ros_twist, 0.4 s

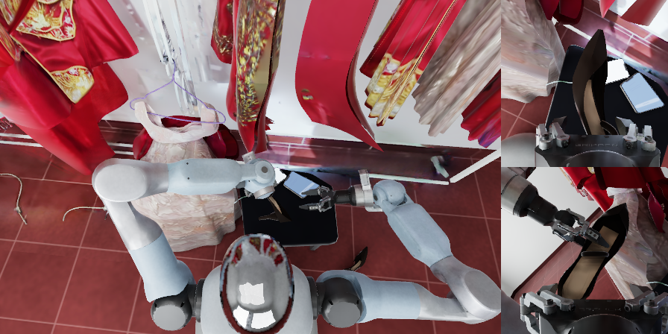R 324 -168 735, 3 96 -28, 70 -22 -68, 104. L 375 -30 714, 22 -6 -97, 33 -94 13, 72. Camera 2 5 1747, 41 0 -91, -2 -100 -1

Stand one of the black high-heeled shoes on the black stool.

right_twist: {linear: {x: -0.005, y: 0.009, z: -0.003}, angular: {x: 0.00, y: 0.37, z: 0.11}}
right_gripper: {position: 0.104}
left_twist: {linear: {x: 0.000, y: 0.000, z: 0.000}, angular: {x: 0.00, y: 0.00, z: 0.00}}
left_gripper: {position: 0.032}
